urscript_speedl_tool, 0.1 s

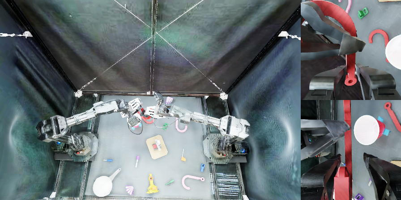R -23 974 368, -68 72 18, 73 67 9, 37. L -44 968 413, 57 78 25, -71 62 -33, 13. Camera 1240, 1 90 44, 100 -1 0

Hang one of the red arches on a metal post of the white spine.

speedl(in_tool([0.000, 0.000, 0.000, 0.00, 0.00, 0.00]), a=5) # right
rq_move(117) # right
speedl(in_tool([0.005, -0.004, -0.001, 0.00, 0.00, 0.00]), a=5) # left
rq_move(255) # left
